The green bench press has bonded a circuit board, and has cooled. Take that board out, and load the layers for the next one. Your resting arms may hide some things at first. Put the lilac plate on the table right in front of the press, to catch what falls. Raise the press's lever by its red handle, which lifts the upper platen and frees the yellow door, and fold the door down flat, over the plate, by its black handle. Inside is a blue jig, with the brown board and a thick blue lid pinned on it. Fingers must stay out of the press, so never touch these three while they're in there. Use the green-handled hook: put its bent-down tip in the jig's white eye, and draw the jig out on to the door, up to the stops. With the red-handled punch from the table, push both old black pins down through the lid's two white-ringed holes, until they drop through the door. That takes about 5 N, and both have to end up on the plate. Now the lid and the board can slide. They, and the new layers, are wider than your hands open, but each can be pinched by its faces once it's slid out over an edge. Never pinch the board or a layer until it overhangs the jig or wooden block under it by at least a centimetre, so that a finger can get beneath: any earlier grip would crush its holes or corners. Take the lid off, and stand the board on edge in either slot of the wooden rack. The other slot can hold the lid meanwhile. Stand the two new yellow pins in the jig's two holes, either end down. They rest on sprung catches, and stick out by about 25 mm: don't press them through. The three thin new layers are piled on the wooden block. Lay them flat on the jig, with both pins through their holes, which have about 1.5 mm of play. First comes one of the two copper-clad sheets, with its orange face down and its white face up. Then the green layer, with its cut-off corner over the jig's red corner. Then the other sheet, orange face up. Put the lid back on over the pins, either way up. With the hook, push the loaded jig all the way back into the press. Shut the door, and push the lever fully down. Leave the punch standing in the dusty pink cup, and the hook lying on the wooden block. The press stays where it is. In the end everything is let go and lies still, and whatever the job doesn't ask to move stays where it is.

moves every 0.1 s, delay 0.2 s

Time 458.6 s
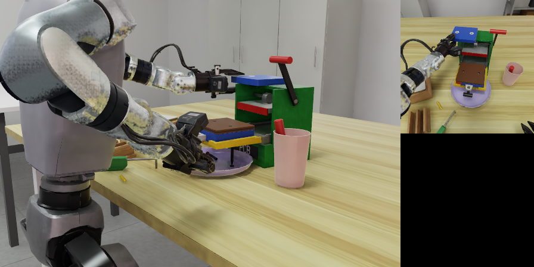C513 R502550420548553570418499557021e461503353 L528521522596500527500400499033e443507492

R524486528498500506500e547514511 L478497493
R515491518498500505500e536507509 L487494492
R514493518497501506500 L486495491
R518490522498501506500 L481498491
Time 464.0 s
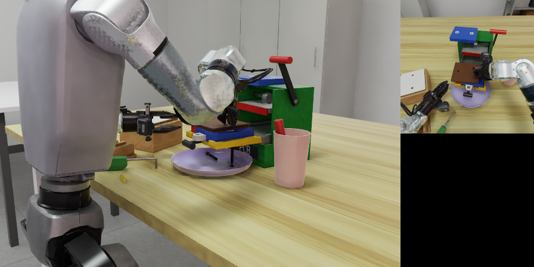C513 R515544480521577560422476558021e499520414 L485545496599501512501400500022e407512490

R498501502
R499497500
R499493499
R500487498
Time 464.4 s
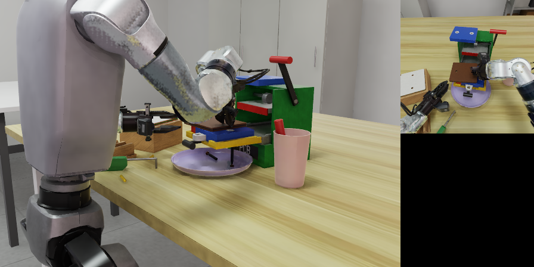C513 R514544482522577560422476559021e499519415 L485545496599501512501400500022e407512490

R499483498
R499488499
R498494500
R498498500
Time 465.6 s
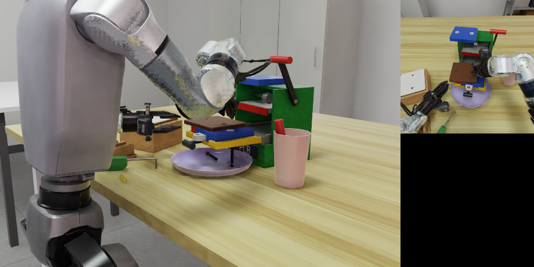C513 R514539481522577560422477558021e499518416 L485545496599501512501400500022e406512490

R506488499500509499500 L486492494499493500500
R505489500501508500500 L490490494500494500500
R503500499501506501500 L497493497500497499500
R502510498500504501500 L500499498500498499500
R503513497500504501500 L499503498
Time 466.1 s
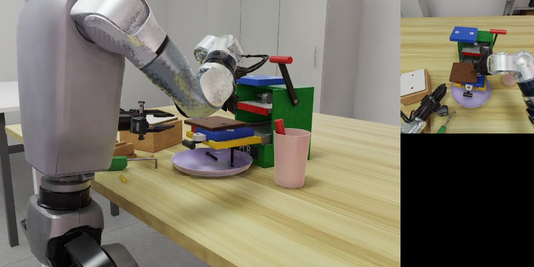C513 R516536481527577558426478564021e499518417 L482543495598503518502400501022e403511489

R503512498e491508500 L499503498
R502509498e491507502 L499502498
R503505498 L503502498500500499500
R503503498 L506502498
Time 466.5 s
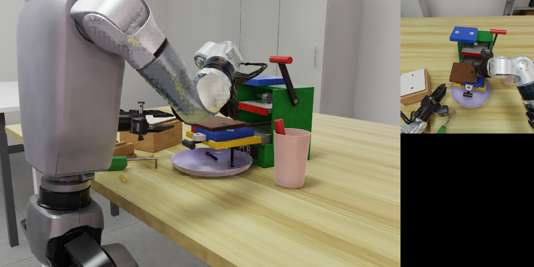C513 R516540480528577558429476566021e498520416 L481544495598502520502400501022e403512488

R501502499 L508502499
R500502499 L509502499500500500500
R500502499 L507501498
R500502500 L504501497
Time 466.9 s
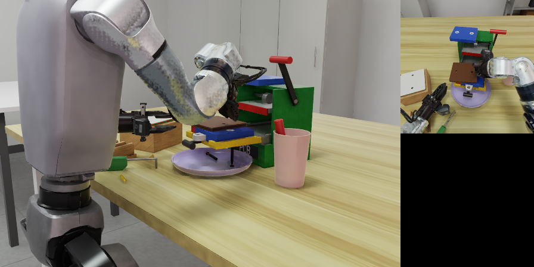C513 R516540480528577558429477566021e496521417 L483544495598501521501400501022e404513488

L501500498
L501500497
L501500497
L501500497
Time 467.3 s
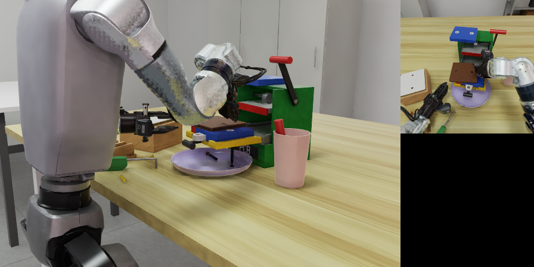C513 R516541480528577557429477566021e496521417 L484545495598502522501400501022e405514488

L501500497
L501500498
hold
hold
hold
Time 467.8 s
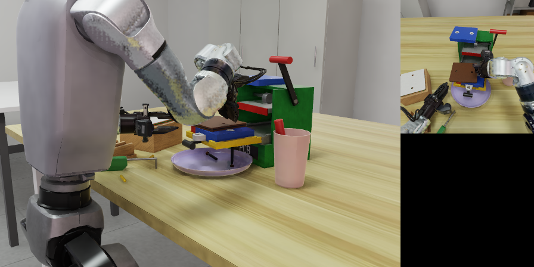C513 R516541480528577557429477566021e496521417 L484545495598501521501400501022e405514488

hold
R500504500
R500508500
R500510500
R501509499
R500505501
R499501503
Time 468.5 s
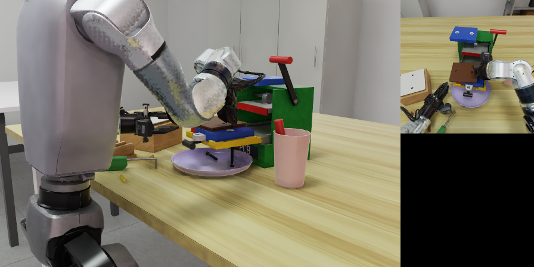C513 R516543480528577557429476566021e495522416 L484545495598501521501400501022e405514488

R495501508
R491501513
R494502509
R498501503
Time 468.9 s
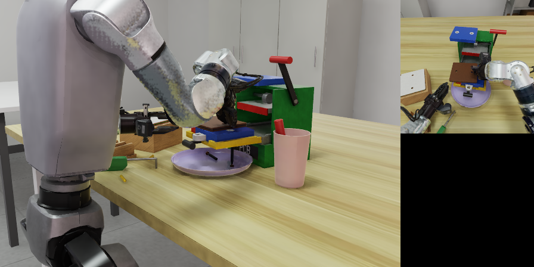C513 R515544482528577558429476567021e495522417 L484545495598501521501400501022e405514488

R500497499
R501493497
R503485496
R503478496
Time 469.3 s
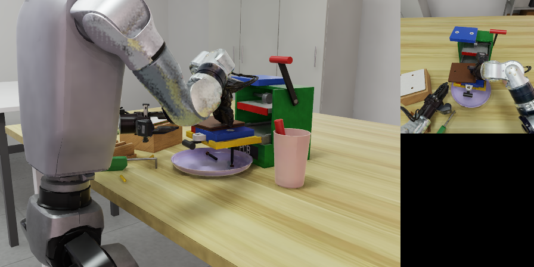C513 R514544483529577557429477567021e494521419 L484545495598501521501400501022e405514488

R510477486
R516480478
R517483477
R512488481
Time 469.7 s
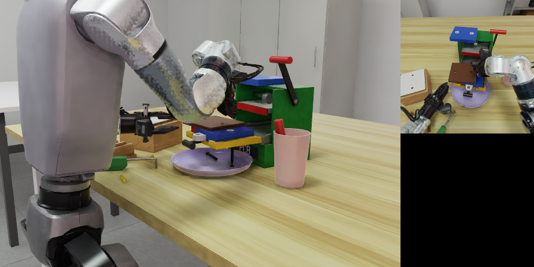C513 R517538480529577556430478568021e496520418 L484545495598501521501400501022e405514488

R510491484
R509494486
R507495488
R506496490
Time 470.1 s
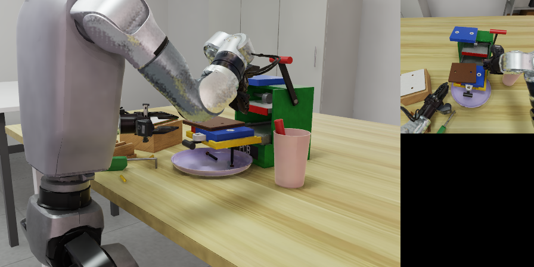C513 R522535473529577556430478567021e500519414 L484545495598501521501400501022e405514488

R505495492
R505496493e504497494
R505496493e501499497
R505496493
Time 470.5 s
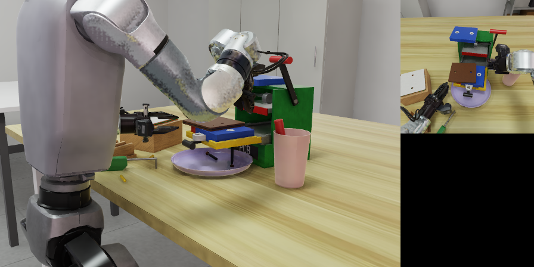C513 R524534470529577557429477567021e501518412 L484545495598501521501400501022e405514488

R504497494
R504498495
R501499497
R500499498
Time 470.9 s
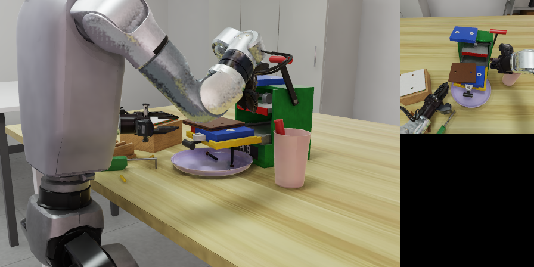C513 R526533468529577557429477567021e501519411 L484545495598501521501400501022e405514488

R500498499
R500498499
R500498499
R499498500
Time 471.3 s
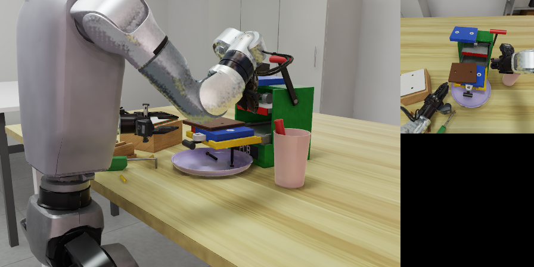C513 R526533467529577557429477567021e501519411 L484545495598501521501400501022e405514488

hold
hold
hold
hold
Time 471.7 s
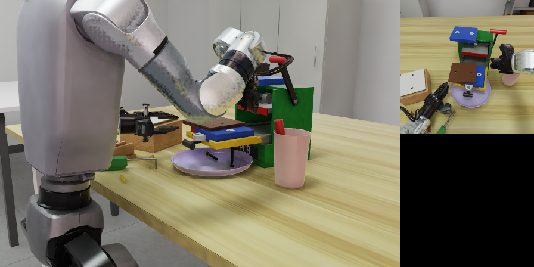C513 R526533467529577557429477567021e501519411 L484545495598501521501400501022e406514488

hold
R500499500 L508499499500499500500
L514498497500498500500
L512498498
L510499500
L511499501
L511500502
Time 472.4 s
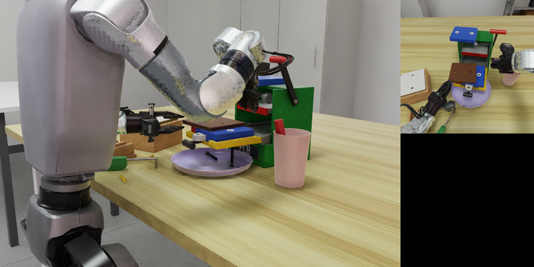C513 R526533467529577557429477567021e501519412 L488544494597501523501400501022e408516488

L506501502
L505501502
L507500502
L508500502
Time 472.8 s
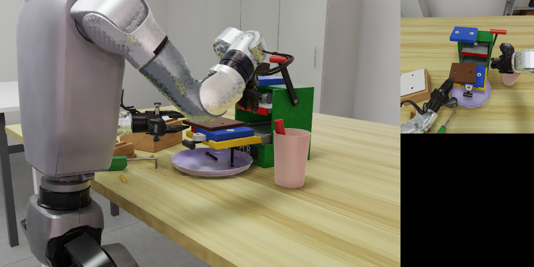C513 R526533467529577557429477567021e501519412 L491544495597501523501400500022e410517488

L508500502
L506500502
L504500502500499500478
L501500501500499500478
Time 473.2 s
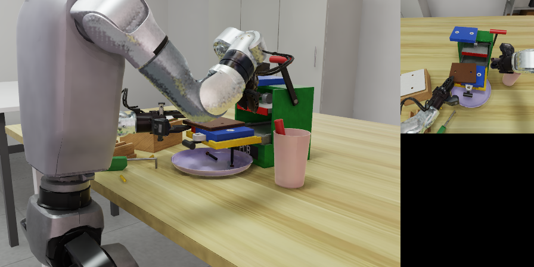C513 R526533467529577557429477567021e501519412 L494544495597501523501400500022e412518488

L501499501500499500491
L501499501499500500491
L500499501499500500491
hold
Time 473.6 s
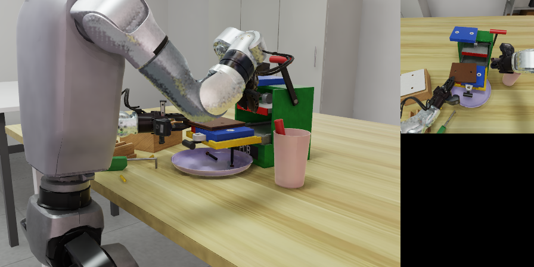C513 R526533467529577557429477567021e501519412 L494544495597502523502400500009e412518488

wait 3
L498483501500502502491
L496468502499504503491
L493451501498510507491
L492443499496514509491
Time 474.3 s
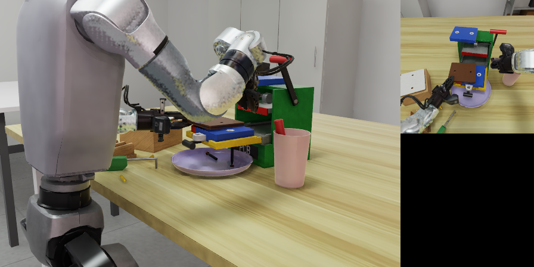C513 R526533467529577557429477567021e501519412 L493542496597505522505400501009e411514489

L489452497495516512491
L489465493494517513491
L487478495496516515491
L486484498498515516491
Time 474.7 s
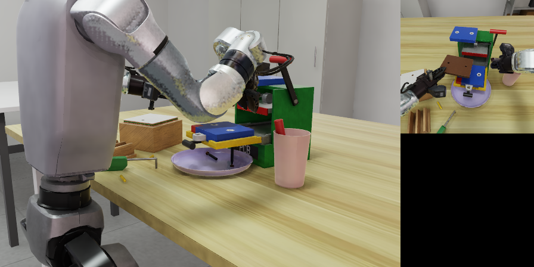C513 R526533467529577557429477567021e501519412 L489526499598520508520402500009e404496494

L484492501499513517491
L484495502499513517491
L483497503500512517491
L482497505501511517491
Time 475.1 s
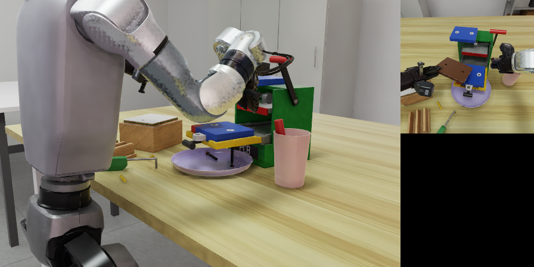C513 R526533467529577557429477567021e501519412 L483522497591541490541409496009e401484493

L481498506501511517491
L482498506501511517491
L483498506500511517491
L482497506500511517491
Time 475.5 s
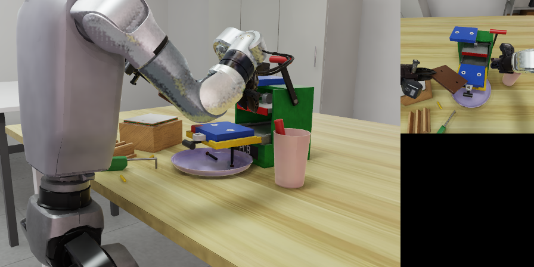C513 R526533467529577557429477567021e501519412 L477522498576561477560421486009e403482494

L481498506500511517491
L480499505500511518491
L481499504500511518491
L481499505500511517491
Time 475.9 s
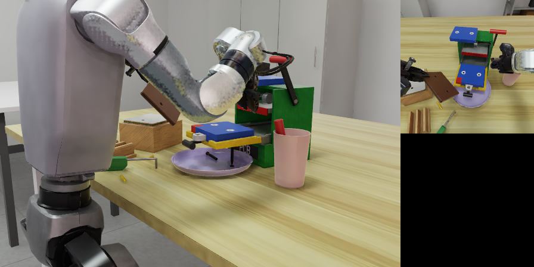C513 R526533467529577557429477567021e501519412 L470522499555577469573437474009e407484496

L481500505500511518491
L481500505500510518491
L481500504500510518491
L480501504500510518491
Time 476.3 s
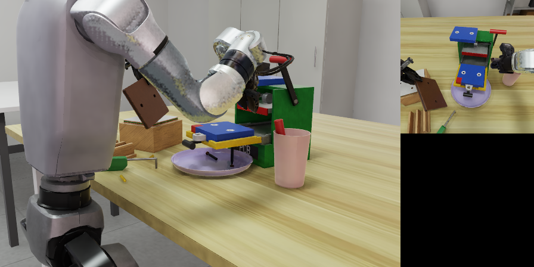C513 R526533467529577557429477567021e501519412 L463523500530588464581456460009e414484498

L478505504500509520491
L474513504500507522491
L472521504501505523491
L476523504503503521491
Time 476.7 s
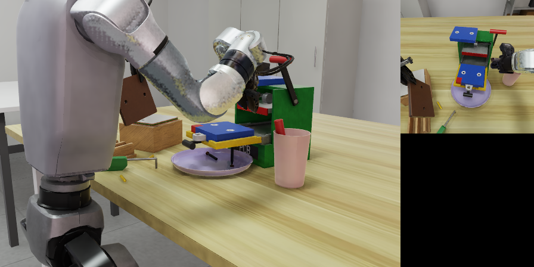C513 R526533467529577557429477567021e501519412 L458521501506593464580474446009e423477499

L485516504503501514491
L492514504504500509491
L496513503503500505491e508500499
L498513503503500504491e508500499
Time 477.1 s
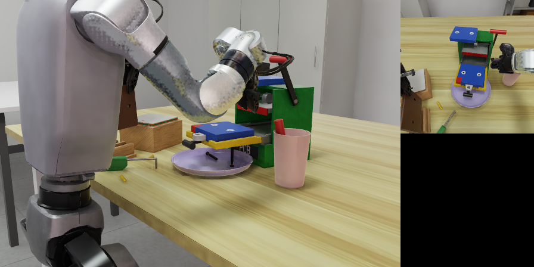C513 R526533467529577557429477567021e501519412 L451528501483592465581493442009e428476499

L498511505503500503491
L497509505503499502491
L499508504503499502491
L501507503
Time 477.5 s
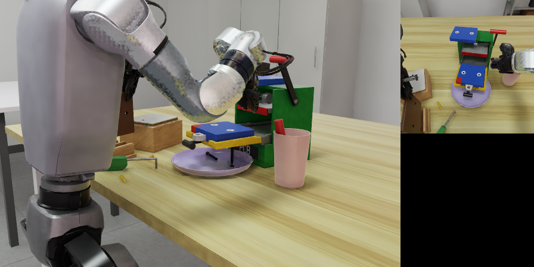C513 R526533467529577557429477567021e501519412 L449533501478592466581498441009e430477499

L501507503502499501491
L501505503
L502502503
L502500503
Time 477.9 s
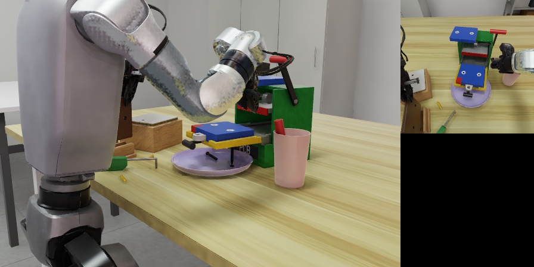C513 R526533467529577557429477567021e501519412 L449536501477592467581500442009e430478499

L502500503
L502499503
L502499503
L501499503
